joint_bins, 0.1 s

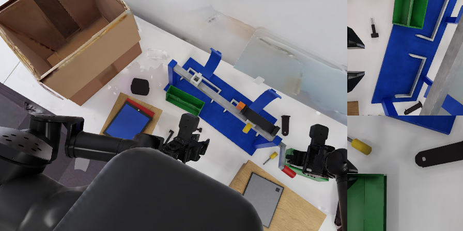R joints -30 -47 48 -69 -69 69 -10, 380 -393 51, 1 0 -100, 15 -99 0, 3. L joints -4 33 -69 -119 74 4 61, 271 -37 156, 55 -32 -77, -1 -92 38, 33. Camera 159 20 966, 17 9 -98, 47 -88 0

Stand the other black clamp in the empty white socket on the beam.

128 128 128 128 128 128 128 0 126 131 129 127 137 135 132 81
